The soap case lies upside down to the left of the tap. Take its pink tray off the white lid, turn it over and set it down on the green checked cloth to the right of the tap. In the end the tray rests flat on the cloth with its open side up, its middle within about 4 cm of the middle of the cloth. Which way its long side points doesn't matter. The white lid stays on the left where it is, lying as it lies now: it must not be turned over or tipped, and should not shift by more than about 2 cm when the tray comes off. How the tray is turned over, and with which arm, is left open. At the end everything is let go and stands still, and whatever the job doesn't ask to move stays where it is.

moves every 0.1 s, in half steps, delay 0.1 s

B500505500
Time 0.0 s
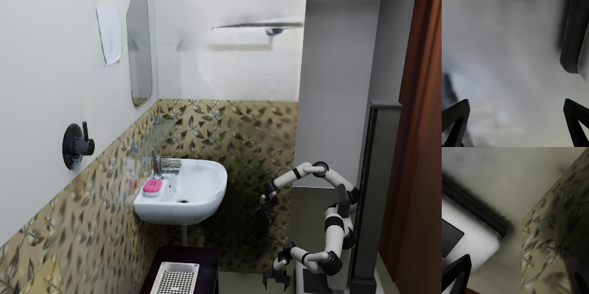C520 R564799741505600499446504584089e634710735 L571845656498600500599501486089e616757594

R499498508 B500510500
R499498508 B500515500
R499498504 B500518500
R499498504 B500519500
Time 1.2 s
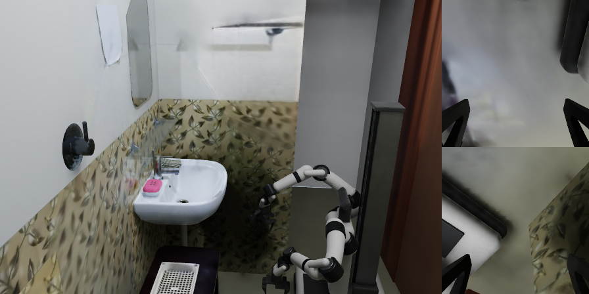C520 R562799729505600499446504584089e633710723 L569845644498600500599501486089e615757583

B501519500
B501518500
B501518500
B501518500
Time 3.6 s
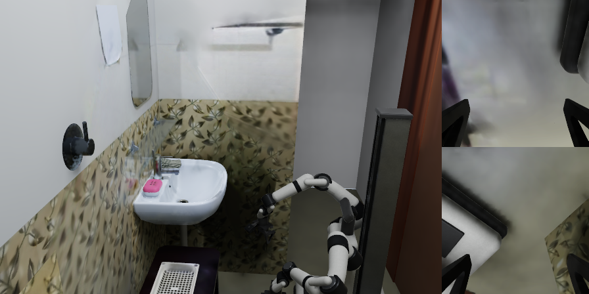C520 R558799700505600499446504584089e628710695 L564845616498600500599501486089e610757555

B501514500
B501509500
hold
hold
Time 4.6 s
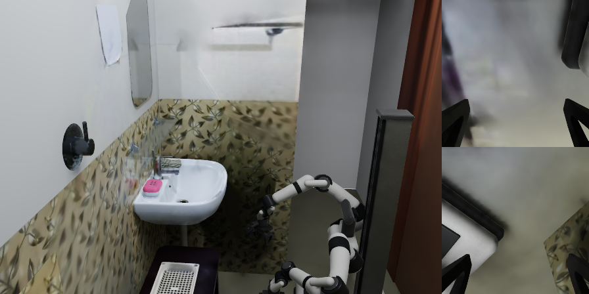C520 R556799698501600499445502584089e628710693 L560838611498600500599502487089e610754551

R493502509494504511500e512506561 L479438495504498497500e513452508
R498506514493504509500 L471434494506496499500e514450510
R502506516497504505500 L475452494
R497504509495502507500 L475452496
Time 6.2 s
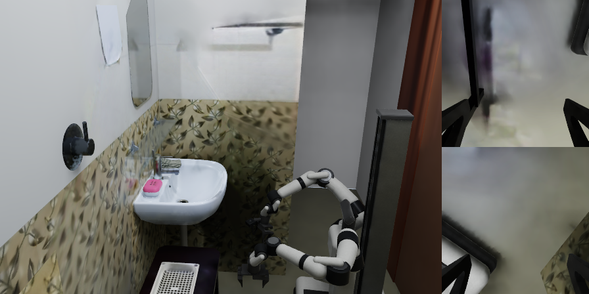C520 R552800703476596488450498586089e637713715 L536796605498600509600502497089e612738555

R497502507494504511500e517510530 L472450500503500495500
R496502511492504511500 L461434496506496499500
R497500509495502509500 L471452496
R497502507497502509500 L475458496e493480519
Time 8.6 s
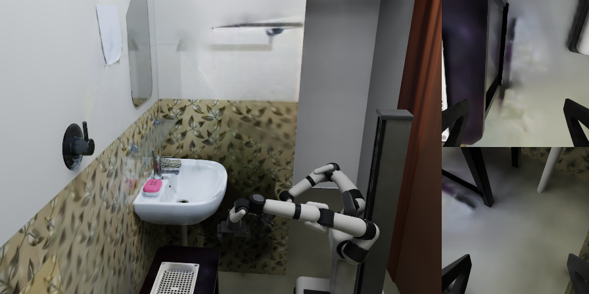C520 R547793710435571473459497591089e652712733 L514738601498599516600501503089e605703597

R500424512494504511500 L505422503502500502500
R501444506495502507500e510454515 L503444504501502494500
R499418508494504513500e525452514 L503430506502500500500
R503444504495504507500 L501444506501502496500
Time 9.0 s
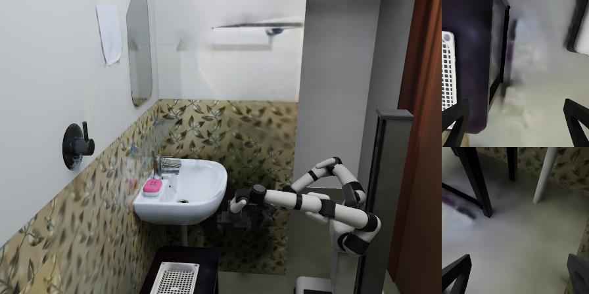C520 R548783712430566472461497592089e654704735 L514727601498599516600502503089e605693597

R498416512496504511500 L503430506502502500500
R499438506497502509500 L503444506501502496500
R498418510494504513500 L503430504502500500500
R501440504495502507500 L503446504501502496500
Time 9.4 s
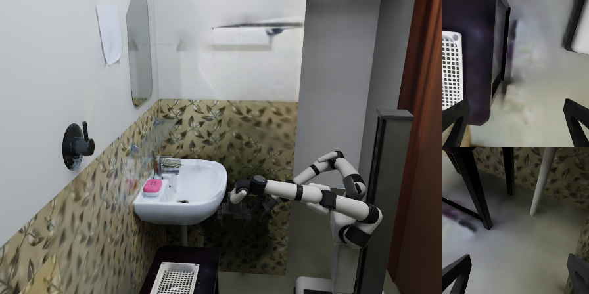C520 R547770713425559471462497593089e656696736 L514717601498599516600502503089e605683597

R502420510493504509500 L503430506502500500500
R503444506495502507500 L503446506501502496500
R499418508494504511500 L505432505502500500500
R503444506497502507500 L503448504503502495500
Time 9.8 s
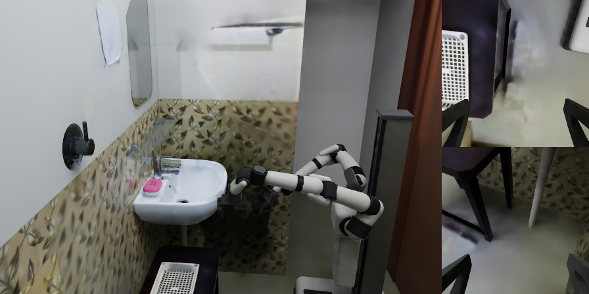C520 R546758714421553471464498593089e658686737 L514707601498599516600502503089e605673598

R499420508496502511500 L503432504501502494500
R500394510494504513500 L505412505503500504500
R500418510494504511500 L503430504501500496500
R499410506494502511500 L503422506502500502500
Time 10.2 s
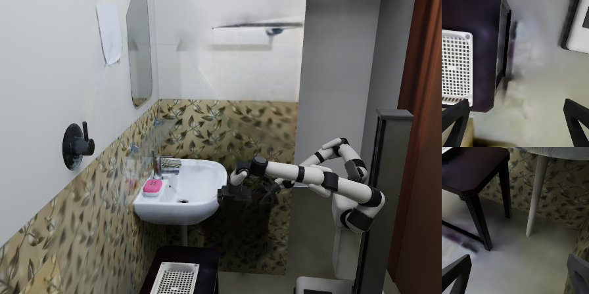C520 R546744716416547471466498594089e661677737 L514696601497599516600503503089e605663598

R503442504495502505500 L503444504501502492500
R503420506495502509500 L503430504502500500500
R503442504497502505500 L503446504503502491500
R501418508495502509500 L503432506502502500500
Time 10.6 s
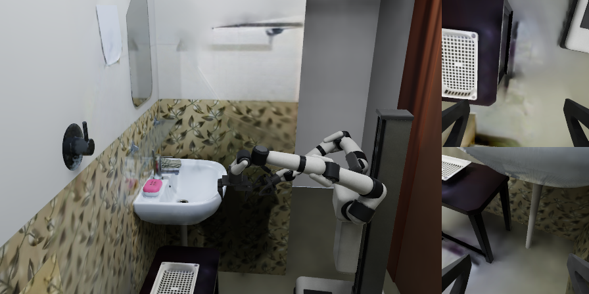C520 R546732716414541470467499594089e662668738 L514686601496599516600503503089e606653598

R501440504497500507500e502448510 L503446504501502494500
R501418508495502509500 L503432506502500498500
R503446504494502503500 L503446504501502494500
R501418508497504507500 L503434506502502498500
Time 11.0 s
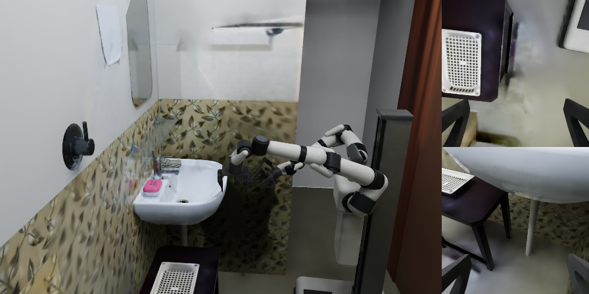C520 R547721717412536470467499594089e663659738 L514676601496599517600503503089e606643598

R501438504 L503448504501502494500
R501418508497502505500 L503434506502500498500
R499436506 L503448504501502494500
R502420510 L503434506502502498500
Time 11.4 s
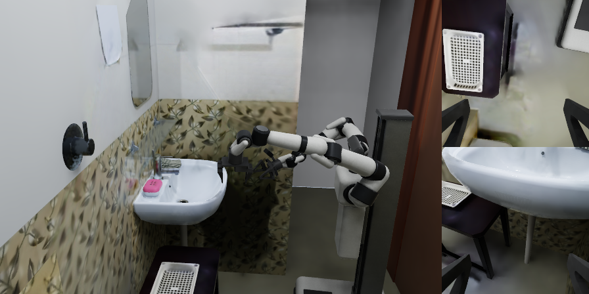C520 R547709718410533470468499595089e664649739 L514666601497599517600503503089e606633598

R501438504 L503450504501502494500
R501416506 L503434506501502494500
R499398506 L505424505502500500500
R499422506 L503442506501502494500
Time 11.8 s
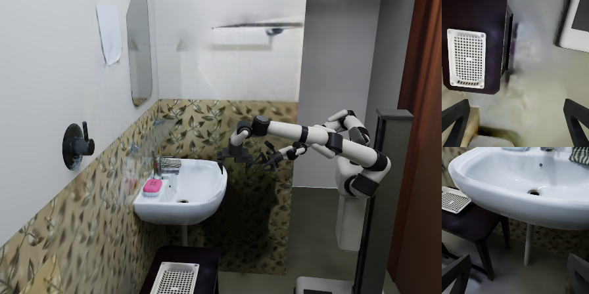C520 R547697719411534470468499595089e665639738 L514656601497599516600503503089e605623598

R499422506 L503438506501502494500
R503454504 L503454504501502494500
R502474502 L503472506503502493500
R502490500e506498501 L503488506e502494500
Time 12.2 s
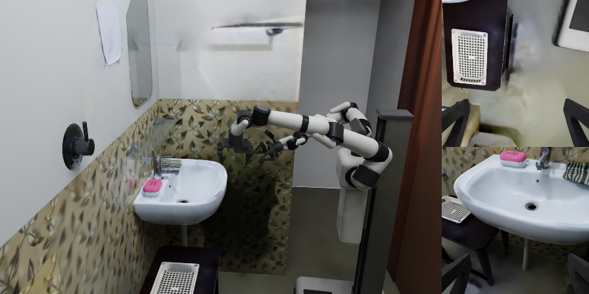C520 R546685720410532470468499595089e667630738 L514647601497599516600502503089e605614598

Re508510501 L503500506e502508500
R503502504e512514496 L503504495e503512506
R500496502e511514494 L502502489e505516507
Re511516494 Le505516507
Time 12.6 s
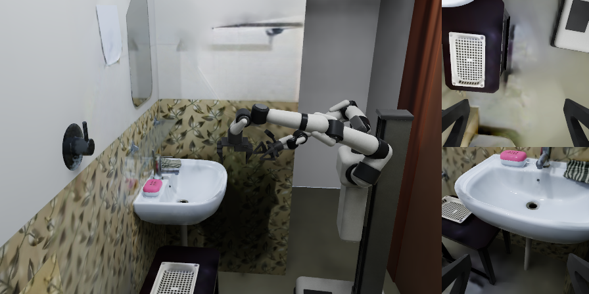C520 R547685720410532470468500595089e666628739 L514647602500599517600500502089e605612597

Re511516494 L501496504e505516507
Re511516494 Le506516509
Re511516494 Le506516509
Re511516494 Le506516509
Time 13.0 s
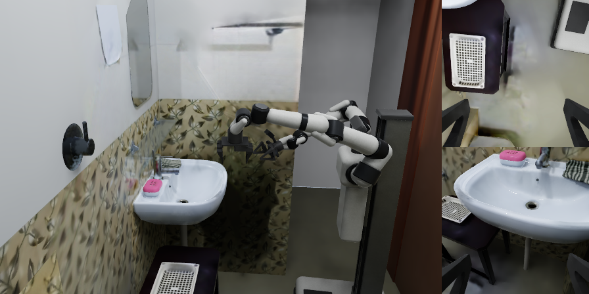C520 R547685720410533470468500595089e666628739 L514646602499598518600500502089e605612597

Re511516494 Le506516509
Re511516494 Le506516509
Re511516494 Le506516509
R500496500e511514494 Le506516509
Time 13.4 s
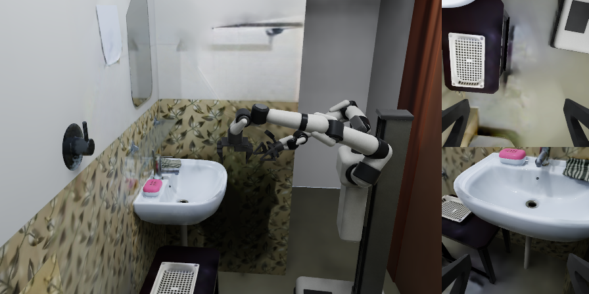C520 R547686720410533470468500595089e666628739 L514647602500598518600500502089e605612597

R500496500e511514494 Le506516509
R498494500 B505502500
R500496500 B510504500
B514505500
B517506500
R498496500 B518506500
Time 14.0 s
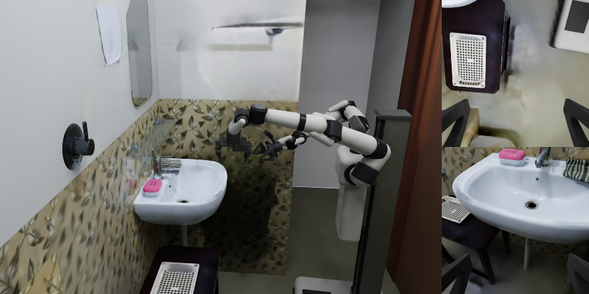C520 R545686720410533470468500595089e664628739 L512647602500598518600500502089e603612597

B518506500
B519506500
B519506500
B519506500
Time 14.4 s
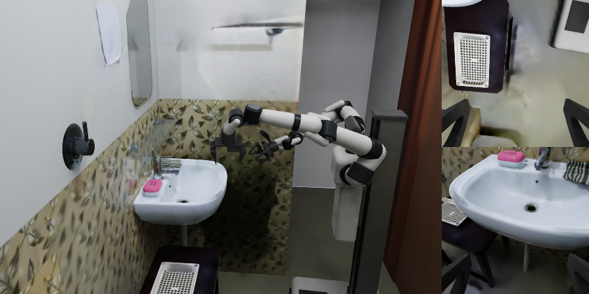C520 R540686719410533470468500595089e659628738 L507647601500598518600500502089e598612596

B518507500
B518507500
B518507500
B518506500
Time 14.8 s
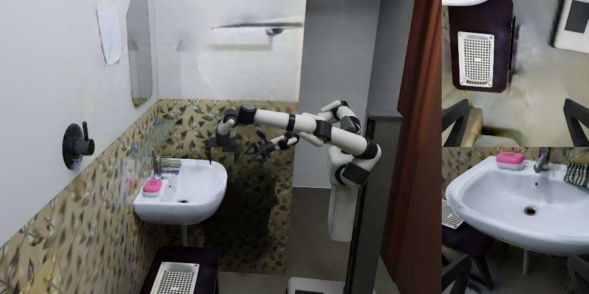C520 R535685719410533470468500595089e654628737 L502647601500598518600500502089e593612595

B519506500
B519506500
B519506500
B518506500
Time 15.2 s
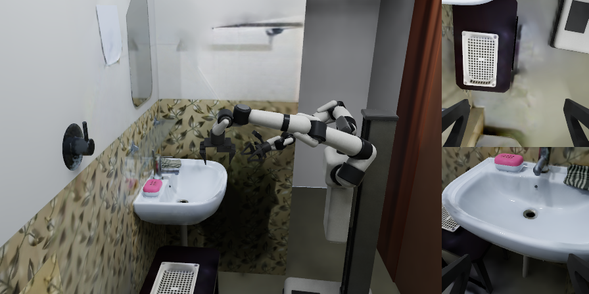C520 R530685718410533470468500595089e649628737 L497647600500598518600500502089e588612595

B518506500
B518506500
B518507500
B518507500
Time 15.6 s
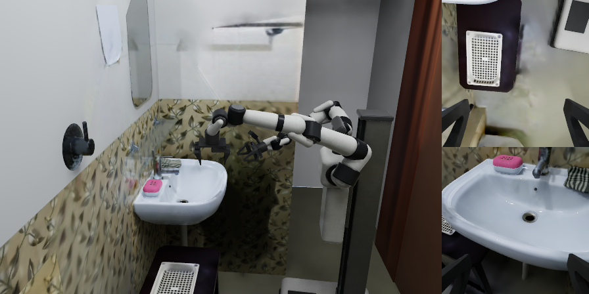C520 R525685717410533470468500595089e644628736 L492647600500598518600500502089e583612594

B518507500
B518506500
B519506500
B519506500
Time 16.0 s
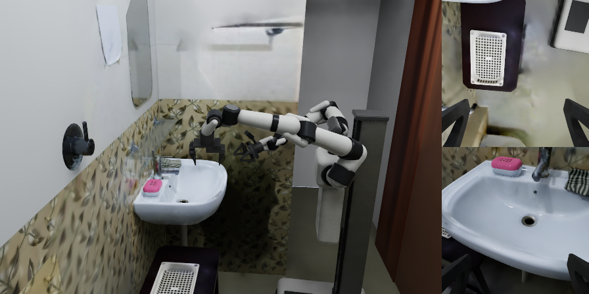C520 R520685717410533470468500595089e639628736 L487647599500598518600500502089e578612594

B519506500
B519506500
B518507500
B518507500
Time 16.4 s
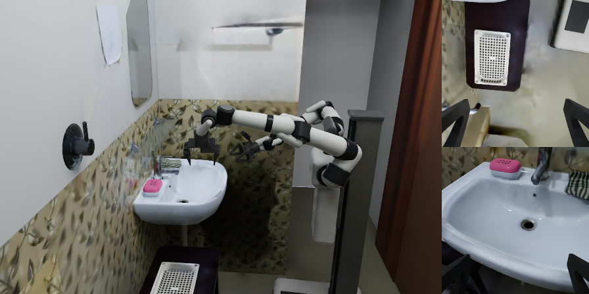C520 R515685716410533470468500595089e634628735 L482647598500598518600500502089e573612593

B518507500
B518506500
B518506500
B518506500
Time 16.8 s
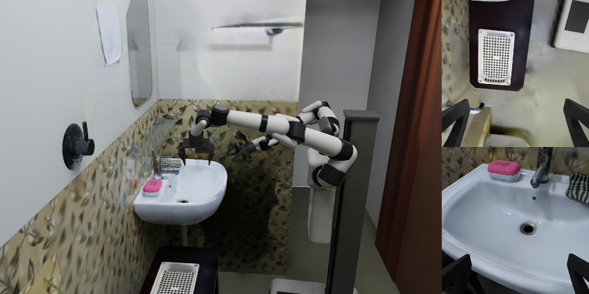C520 R510685716410533470468500595089e629628734 L477647598500598518600500502089e568612592

B518506500
B519506500
B519506500
B519506500
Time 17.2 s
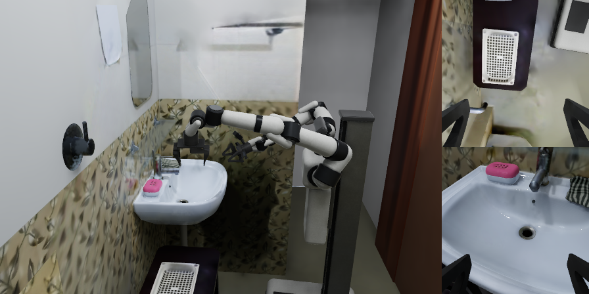C520 R505685715410533470468500595089e624628734 L472647597500598518600500502089e563612592

B519507500
B518507500
B518507500
B518506500
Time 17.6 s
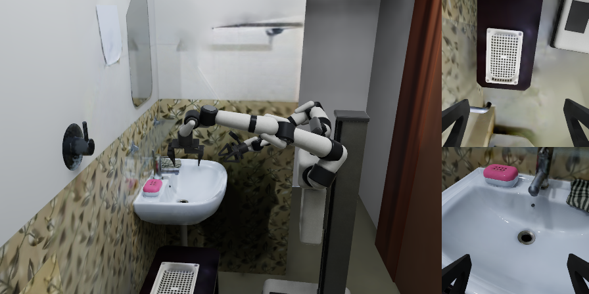C520 R500685714410533470468500595089e619628733 L467647597500598518600500502089e558612591

B518506500
B518506500
B518506500
B518506500
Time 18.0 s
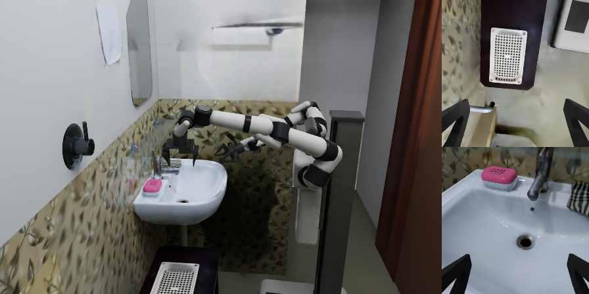C520 R495685714410533470468500595089e614628733 L462647596500598518600500502089e553612591

B518506500
B519507500
B519507500
B519507500
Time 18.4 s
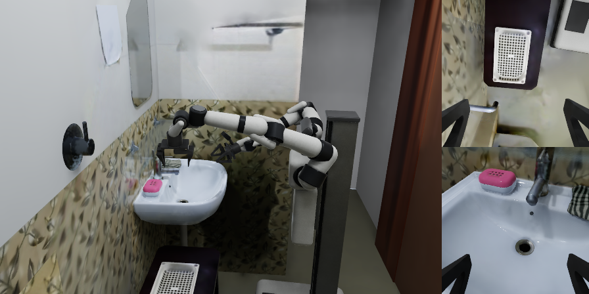C520 R490685713410533470468500595089e609628732 L457647595500598518600500502089e548612590

B519506500
B518506500
B518506500
B518506500
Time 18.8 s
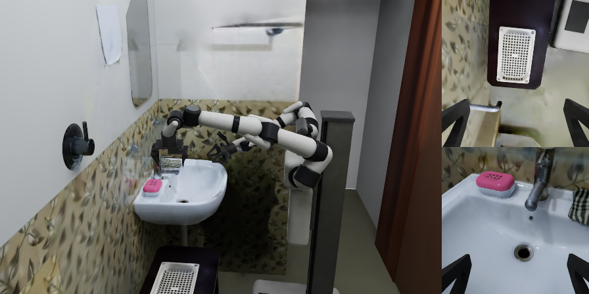C520 R485685713410533470468500595089e604628731 L452647595500598518600500502089e543612589

B518506500
B518506500
B518507500
B518507500
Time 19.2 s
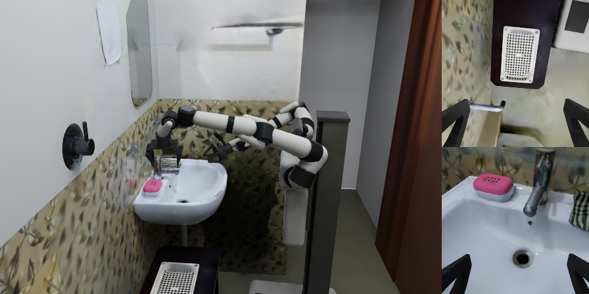C520 R480685712410533470468500595089e599628731 L447647594500598518600500502089e538612589

B518507500
B519506500
B519506500
B519506500
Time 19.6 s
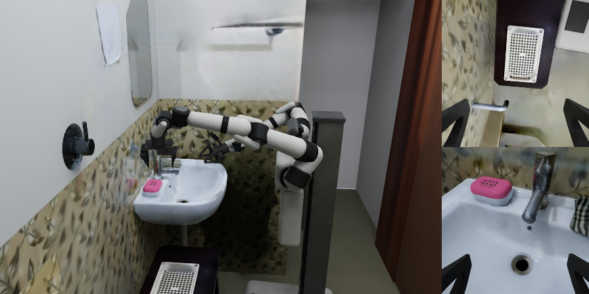C520 R475685711410533470468500595089e594628730 L442647593500598518600500502089e533612588

B519506500
B518506500
B518506500
B518506500
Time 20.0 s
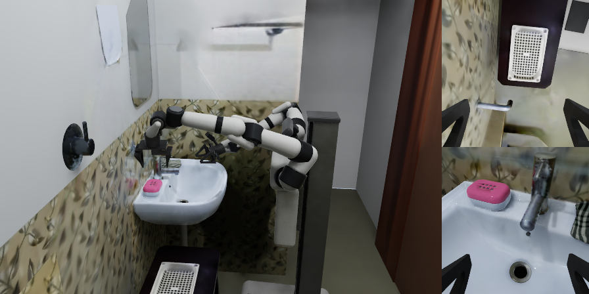C520 R470685711410533470468500595089e589628730 L437647593500598518600500502089e528612588

B518507500
B518507500
B518507500
B519506500
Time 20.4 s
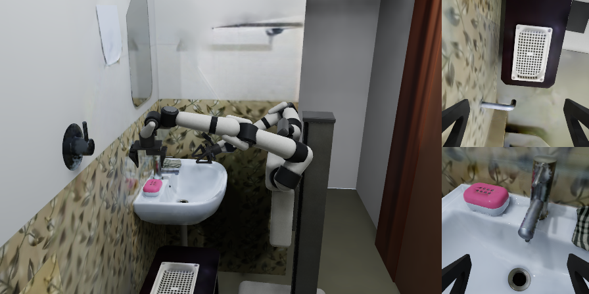C520 R465685710410533470468500595089e585628729 L432647592500598518600500502089e523612587

B514505500
B509503500
B505502500
hold
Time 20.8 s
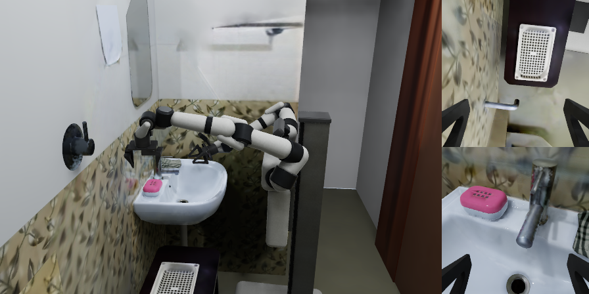C520 R461685710410533470468500595089e581628728 L429647592500598518600500502089e519612586

hold
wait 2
L516520499504500501500
L530542499511498502500
L535552503521496503500
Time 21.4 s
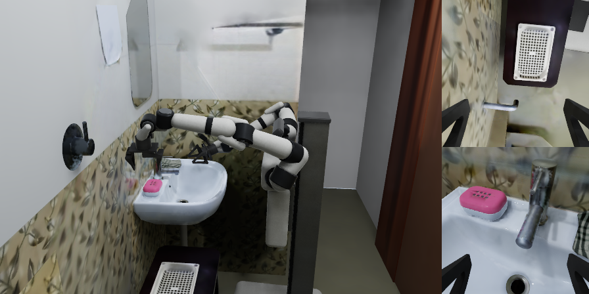C520 R461685710410533470468500595089e580628728 L431651592501598518600499501089e521611583

L533546507525496504500
L534548513525498504500
L522528509515498504500
L515528516517496503500
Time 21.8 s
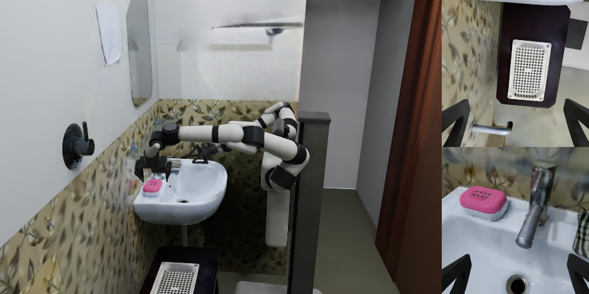C520 R461685710410533470468500595089e580628728 L438663593500595531600499502089e529610572

L515536534525498506500
L522550537529498504500
L515548534529496504500
L511550543531496503500
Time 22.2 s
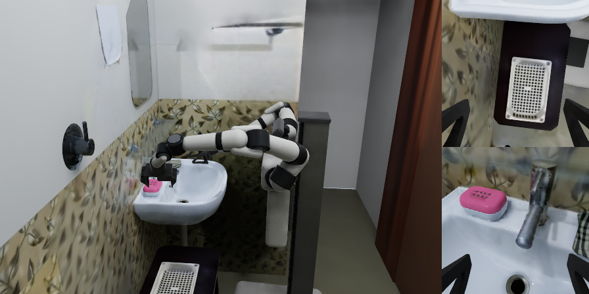C520 R461685710410533470468500595089e580628728 L441671599496589545600503504089e532612567

L509544545529498502500
L504542548529496502500
L496540553531496503500
L496536553529498502500e478526479
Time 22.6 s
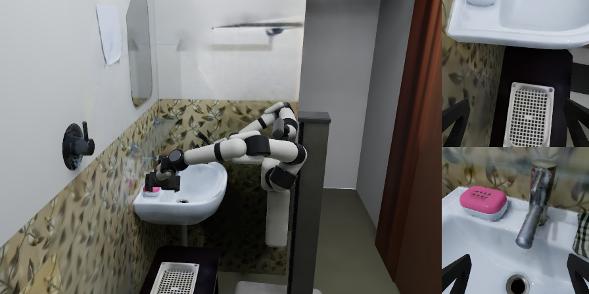C520 R461685710410533470468500595089e580628728 L442681608493579561600504506089e531616562

L493532556526496500500e471528482
L485528561529496504500
L486532563529496502500
L482532564526496500500
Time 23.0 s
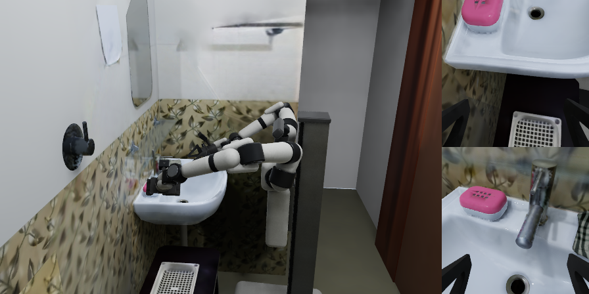C520 R461685710410533470468500595089e580628728 L441688619490567574600505508089e526621559

L477522572527498502500
L474518577527498502500
L481512546516498499500
L476510542512498500500
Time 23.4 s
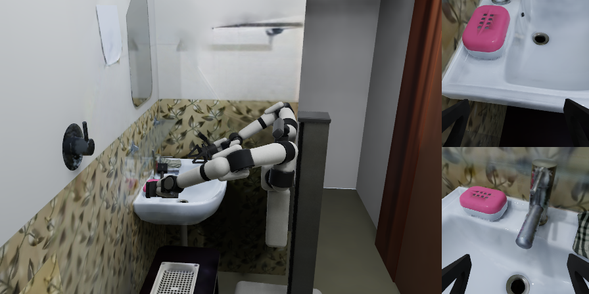C520 R461685710410533470468500595089e580628728 L437694632490554583599504509089e517628561

L464504554514496502500
L459502571516496501500
L479510548510498498500
L474504541506498499500
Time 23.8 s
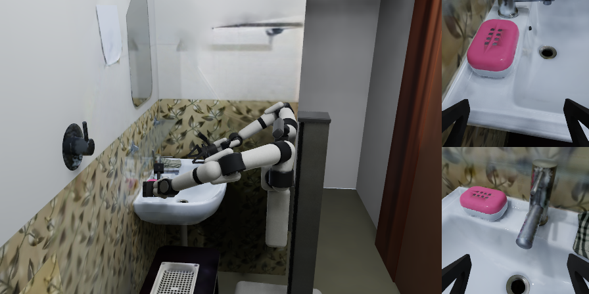C520 R461685710410533470468500595089e580628728 L432696642489548587599505510089e510632565

L462494540
L463492548
L475500545e475518522
L478502530e480518513
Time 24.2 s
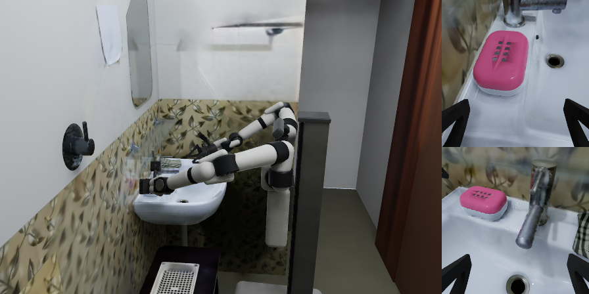C520 R461685710410533470468500595089e580628728 L426695650489546588599505510089e505635570

L480502517
L482504513
L484500515
L488498514
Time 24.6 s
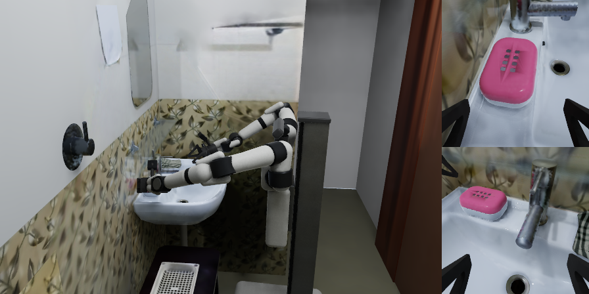C520 R461685710410533470468500595089e580628728 L423696654488545588599504512089e502638572

L490498512
L489500510
L492500511
L492500511
